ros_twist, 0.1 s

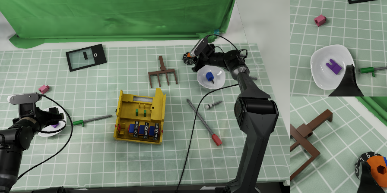R 586 -216 71, 56 50 -66, 77 -60 21, 29. L 264 326 197, 64 8 -76, 12 -99 0, 52. Camera -1 -1 860, 44 0 -90, 0 -100 0

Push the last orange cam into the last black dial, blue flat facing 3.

right_twist: {linear: {x: 0.013, y: -0.004, z: -0.006}, angular: {x: -0.07, y: -0.09, z: 0.10}}
right_gripper: {position: 0.000}
left_twist: {linear: {x: 0.000, y: 0.000, z: 0.000}, angular: {x: 0.00, y: 0.00, z: 0.00}}
left_gripper: {position: 0.053}
